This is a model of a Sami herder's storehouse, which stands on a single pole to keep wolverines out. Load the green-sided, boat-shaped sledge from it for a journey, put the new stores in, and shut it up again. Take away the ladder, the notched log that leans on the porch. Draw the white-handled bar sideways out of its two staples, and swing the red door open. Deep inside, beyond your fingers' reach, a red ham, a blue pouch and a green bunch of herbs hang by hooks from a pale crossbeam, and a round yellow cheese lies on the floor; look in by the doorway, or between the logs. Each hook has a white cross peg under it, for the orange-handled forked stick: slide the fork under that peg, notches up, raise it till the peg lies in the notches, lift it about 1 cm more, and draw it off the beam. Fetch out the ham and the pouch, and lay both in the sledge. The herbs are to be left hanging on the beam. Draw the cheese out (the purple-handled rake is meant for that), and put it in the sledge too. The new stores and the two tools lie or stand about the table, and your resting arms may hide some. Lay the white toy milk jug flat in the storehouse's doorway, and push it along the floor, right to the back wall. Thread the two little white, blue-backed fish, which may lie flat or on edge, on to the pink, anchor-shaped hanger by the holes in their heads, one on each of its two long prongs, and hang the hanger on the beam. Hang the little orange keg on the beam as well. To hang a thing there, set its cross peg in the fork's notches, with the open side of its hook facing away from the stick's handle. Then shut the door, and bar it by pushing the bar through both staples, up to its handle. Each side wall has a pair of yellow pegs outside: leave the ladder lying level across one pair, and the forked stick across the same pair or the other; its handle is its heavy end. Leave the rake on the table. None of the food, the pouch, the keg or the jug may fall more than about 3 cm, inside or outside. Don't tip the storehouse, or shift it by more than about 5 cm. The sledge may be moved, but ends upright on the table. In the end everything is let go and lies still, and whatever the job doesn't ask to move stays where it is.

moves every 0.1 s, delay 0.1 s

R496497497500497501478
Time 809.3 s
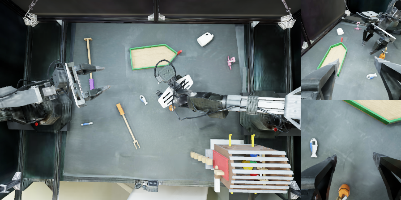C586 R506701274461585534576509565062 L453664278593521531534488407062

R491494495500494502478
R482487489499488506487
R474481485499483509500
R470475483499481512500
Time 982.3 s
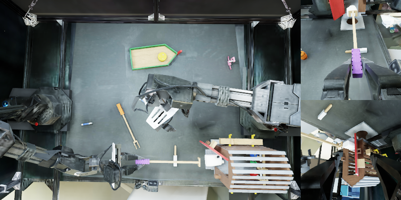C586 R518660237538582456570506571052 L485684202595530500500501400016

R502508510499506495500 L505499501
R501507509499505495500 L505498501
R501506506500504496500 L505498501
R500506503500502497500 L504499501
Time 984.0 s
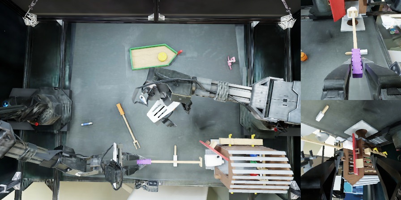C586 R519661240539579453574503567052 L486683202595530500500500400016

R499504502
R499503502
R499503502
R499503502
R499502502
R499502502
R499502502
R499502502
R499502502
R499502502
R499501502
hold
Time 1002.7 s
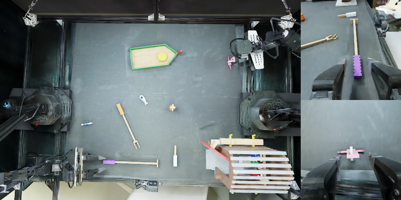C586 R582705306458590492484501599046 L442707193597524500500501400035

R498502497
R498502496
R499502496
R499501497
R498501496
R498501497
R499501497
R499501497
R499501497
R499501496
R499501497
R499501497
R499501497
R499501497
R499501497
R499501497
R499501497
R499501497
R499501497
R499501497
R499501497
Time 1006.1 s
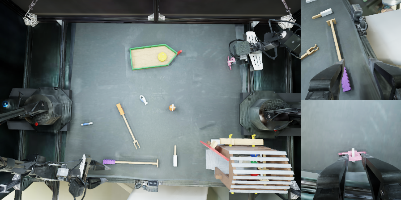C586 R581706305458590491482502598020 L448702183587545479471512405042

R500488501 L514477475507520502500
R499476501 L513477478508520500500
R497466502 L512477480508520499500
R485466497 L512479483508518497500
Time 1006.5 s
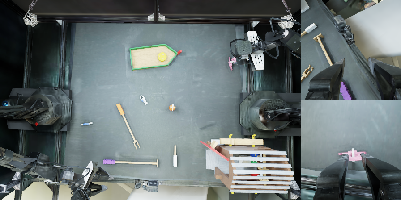C586 R581702304458590489482504598020 L451696176578551465448521417042

R474470492 L511481486508517497500
R474477492 L509485490506512497500
R472480491 L508485491505511497500
R470480491 L509486491506512497500
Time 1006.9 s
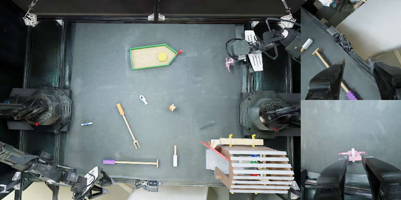C586 R574694301459590489482504598020 L454693174572554456434531431042

R469481490 L509486493506512497500
R467480490 L509487494506512497500
R466479490 L508487495506512497500
R467479491503500501490 L508488496506511497500
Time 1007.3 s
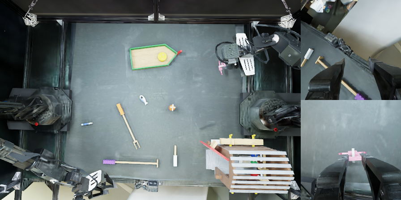C586 R564689295459591488482505598020 L455691173566558451426538445042

R466479491503499502490 L508489497506511497500
R465479490503500502490 L508489498507512496500
R468480492503500502490 L508490499506511496500
R467479491503500502490 L508491500507512497500
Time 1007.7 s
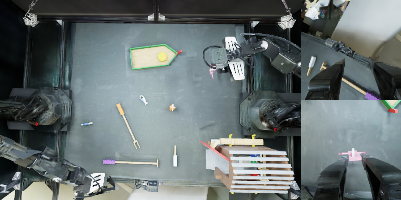C586 R553684290460591489482504598020 L457690173560561448420546461042

R465478491 L508491502508513497500
R470481492 L507492502507510497500
R469482492 L507493503508511497500
R467481492 L506494504510514497500
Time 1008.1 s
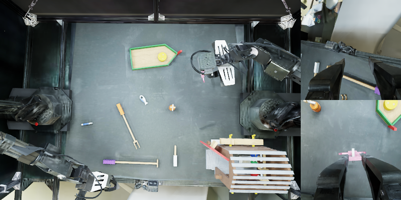C586 R543679286460591490482503598020 L458690175553565446416551479042

R473484494 L506493504507510497500
R472483493 L506495507508510498500
R469482492 L505497509509513498500
R465479489 L504499513512516498500
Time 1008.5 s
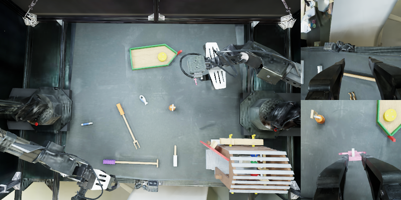C586 R534675282460591490482503598020 L458691178546571446416554499042

R465480487 L504500515511516498500
R468480490 L502501517511516499500
R470481491 L500503519511516500500
R472481493 L499504521512516501500
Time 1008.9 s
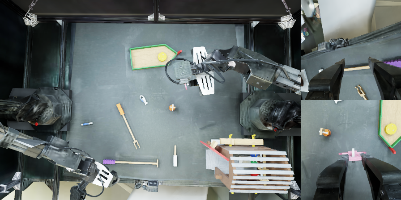C586 R523670277460591490482503598020 L457693184535579450419552526042

R473482493 L498505522512517502500
R475483493501500503490 L497505524511517503500
R477484494 L496506526511517503500
R479484495501501503490 L493508528511517505500
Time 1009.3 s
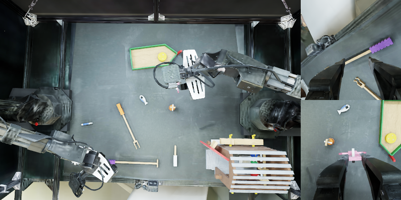C586 R516667274460591490482503598020 L455696192522587456426544551042

R480485496 L491509529510517506500
R483486496 L489509530510517507500
R485487497 L487510531510517508500
R488487499 L484511532509517510500
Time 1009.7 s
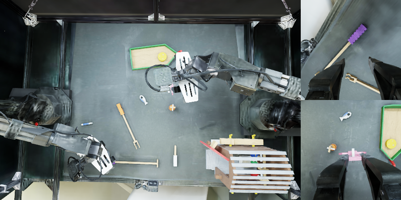C586 R511665272460591490482503598020 L450700203507593464438533571042

R489488499 L483511533509517511500
R490488500 L481509534508516513500
R492490501 L479508535507516513500
R494490501 L487505523504510509500
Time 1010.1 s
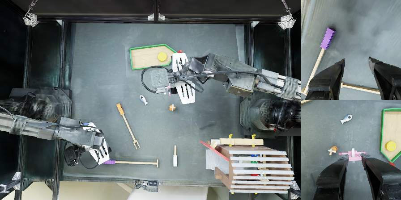C586 R508664271460591490482503598020 L443703214489596474453518586042

R495491502 L485504523504509510500
R495490502501501503490 L479505526504512513500
R495490503501501503490 L483504521503509511500
R496491502 L483503520502508512500
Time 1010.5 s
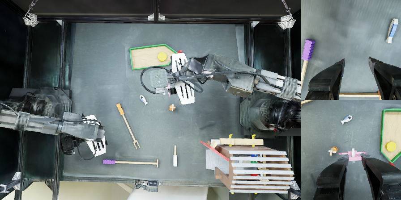C586 R508664270460591490482503598020 L438704222476595481464509593042

R496491502 L482502519502509512500
R496491503 L481502521502509512500
R496491502 L487502515501505509500
R496491502 L488501511501504508500
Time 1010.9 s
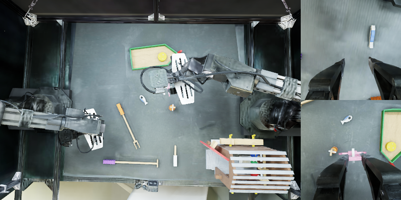C586 R508664270460591490482503598020 L433705227465593486473504596042

R496491503 L488501510500504508500
R496491503 L487501511500504509500
R496491503 L489501510500503508500
R496491502 L489500508501503507500
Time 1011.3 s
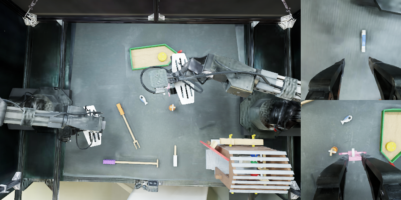C586 R508664270460591490482503598020 L429705231458590488478503598042

R496491502 L491500507500502507500
R496492502 L490501507500502507500
R496491502 L491501508500502507500
R497493501 L492501506500502505500
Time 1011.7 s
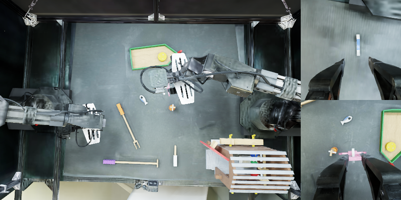C586 R508663270460591490482503598020 L427704233454588490481502598042

R497493502 L494501503500501504500
R497493502 L496501502500500503500
R497493502 L497500501500500503500
R497493502 L497500501500500503500
R497493501 L497500501500499503500
R498494501 L497500501500499503500
R498494502 L497500501500499503500
R498494502 L497500501500499503500
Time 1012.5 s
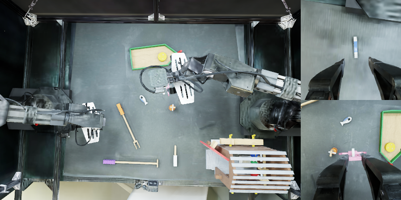C586 R507663271459591491482502598020 L426704234452587491483501598042

R498494501 L497500501
R499495502 L497500501500500503500
R499495502 L498501500
R498496502
R498496501
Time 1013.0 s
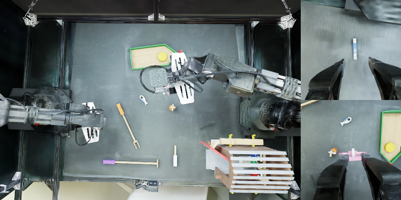C586 R507663271459591491482502598020 L425705234450586491483501598042

R499496502
R499496501
R499496501
R499496501
R499496501 L502499499
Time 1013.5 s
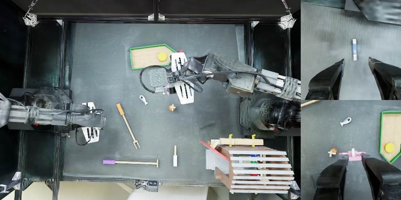C586 R507663271459591491482502598020 L425705234450586491483500598042

R499496501
R499496501
R499496501
R500496501
R500497501
R500497501
R500497501
R500498500 L499504500
R500497501 L498508500
R500498500 L496515500
R500498500 L493519500
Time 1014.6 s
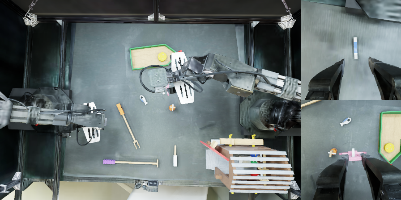C586 R507662271459591491482502598020 L426705234450586490483501598042

R500498501 L492518500
R500497501 L492515500
R500498500 L492513500
R500498500 L492512500
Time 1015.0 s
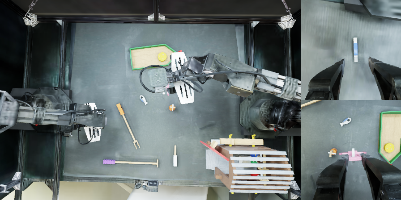C586 R507662271459591491483502598020 L425711234451586490482501598042

R499497500 L492509499
R500497501 L492508499
R500498501 L492509499
R500498501 L491509499
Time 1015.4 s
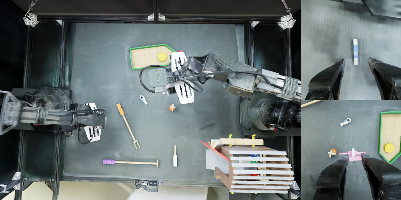C586 R507662271459591491483502598020 L424714234451586490482501598042

L492507499
L493505499
R500498500 L494503500
R500498500 L494502500
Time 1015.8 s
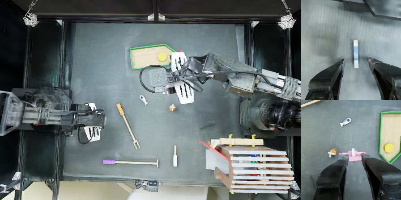C586 R507662271459591491483502598020 L423716234451586490482501598042

L495502500
R500498501 L495502500
R500498500 L495501500
R500498501 L494501500
L495501500
L495501500
L495502500
L495502500
L495501500
L495501500
L495501500
L495501500
L495501500
L495501500
L495501500
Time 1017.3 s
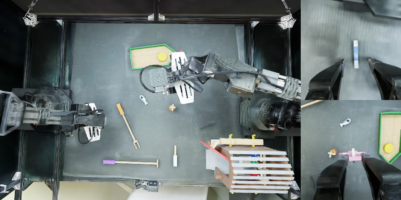C586 R507662271458590491483502598020 L423716234450586490482501598042

L496501500
L496501500
L497501500
L497501500
L497501500
L497501500
L497501500
L497501500
L497501500
L497501500
L497501500
L497500500
L498500500
hold
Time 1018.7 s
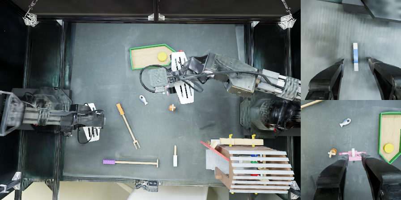C586 R507662271458590491483502598020 L422716234450586490482501598042

hold
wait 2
L500500500500500499460
L500500500500500499460
L500500500500500500472
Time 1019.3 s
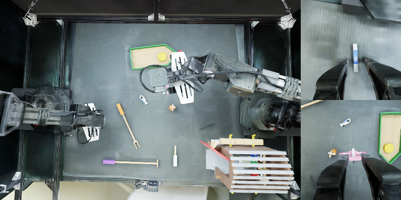C586 R507662271458590491483502598020 L422716234450586490482501598019

L500499499500500500492
L501499500500500500495
L501499500500500500495
L501499500500500500495
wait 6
L502494500
L502489500
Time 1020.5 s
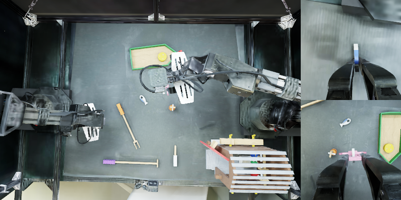C586 R507662271458590491483502598020 L421716234449586491483500598006

L503479499500499498495
L505472499501498497495
L513476498502494493495
L520484497503490490495
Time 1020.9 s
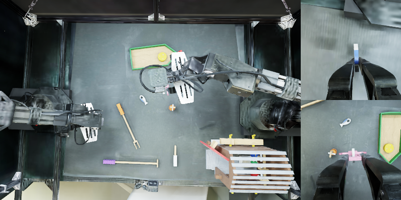C586 R507662271458590491483502598020 L422710234451586490481500598006

L527492495503486487495
L533496494503484485495
L535497494502483485495
L537496493501483484495
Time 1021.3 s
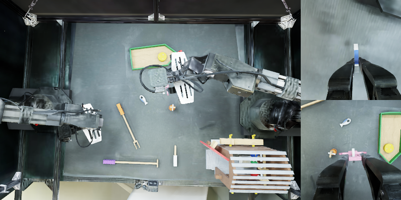C586 R507662271458590491483502598020 L430707233464593488466499594006

L537495494500482485495
L538494494500481484495
L538492495499481485495
L537491495499481485495
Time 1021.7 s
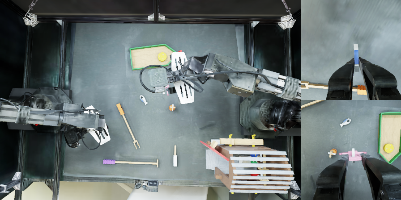C586 R507662271458590491483502598020 L441706232483597484447505584006

L537489496498481485495
L538488496497480485495
L537487496496480486495
L537486497496480486494
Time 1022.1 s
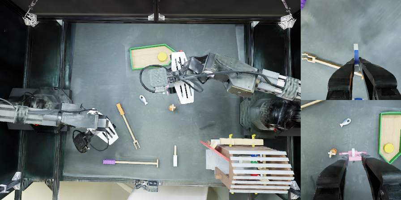C586 R507662271458590491483502598020 L452704231501598481430514570006

L537484498495480486495
L536483498495480486494
L535482498494480486494
L535481498493481486494
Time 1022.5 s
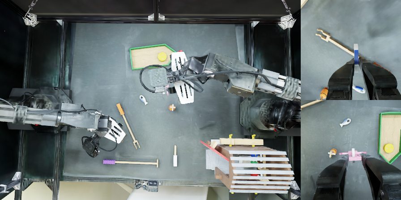C586 R507662271458590491483502598020 L461702231517596480419525554006

L535480499492481486494
L534479499492480486494
L533479500491480486494
L533478501491481486494
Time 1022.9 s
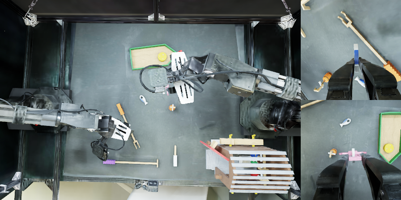C586 R507662271458590491483502598020 L471698231536591479413541529006

L531478501490481487494
L530477502489481487494
L530477502489481487494
L529477503488481487494
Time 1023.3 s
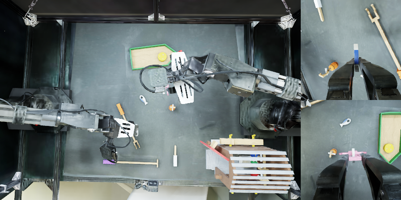C586 R507662271458590491483502598020 L478694232549585480415551508006

L528478504488482488494
L527478504488482488494
L526479506487482488494
L525481506487483488494
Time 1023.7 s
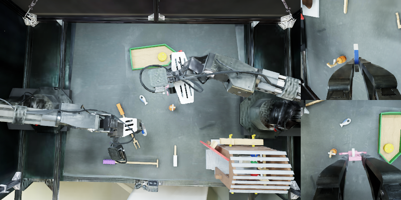C586 R507662271458590491483502598020 L486688233564574482424561479006

L524482507486483489494
L523483507486482489495
L522483508485482489495
L521483509485483489495
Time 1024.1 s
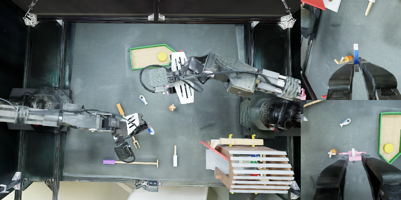C586 R507662271458590491483502598020 L492684235575564485437563455006

L519484510485483489495
L518485511485483490495
L513489509489488493495
L508492506494494495495
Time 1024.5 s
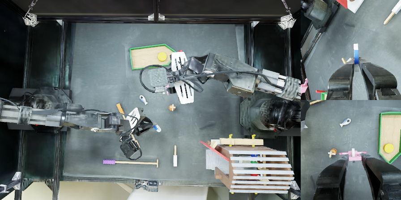C586 R507662271458590491483502598020 L497681237583554490453560435006

L505494503498497497495
L504495503500498497495
L504496504499498498495
L504496503
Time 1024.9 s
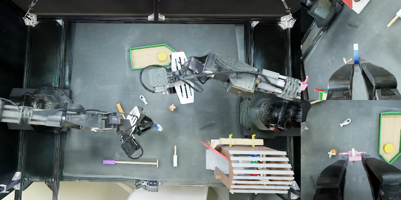C586 R507662271458590491483502598020 L497680238584553491456559432006

L504496503
L503496502
L504496503
L504496503
L504496503
L504496502
L504496502
L504495502
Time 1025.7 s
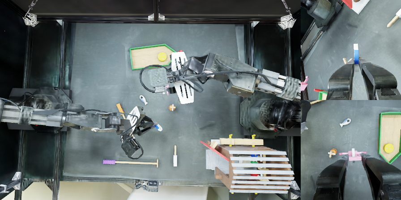C586 R507662271458590491483502598020 L497680237584553491456559432006

L503496502
L502497503
L502497502
L502498502
